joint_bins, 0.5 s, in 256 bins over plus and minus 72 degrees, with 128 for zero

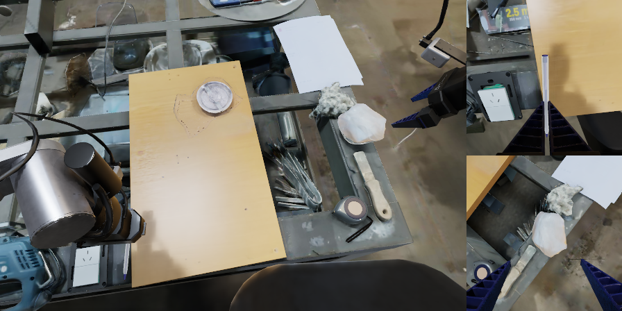R joints -71 -73 30 -62 -98 96 -125, 482 -352 146, 26 41 -88, 70 -70 -12, 103. L joints 80 123 94 -134 105 78 30, 249 258 64, 1 -1 -100, 2 -100 1, 7. Camera 134 45 668, 44 -2 -90, -5 -100 0

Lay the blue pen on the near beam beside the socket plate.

128 128 128 128 128 128 128 255 142 122 116 124 110 112 124 0
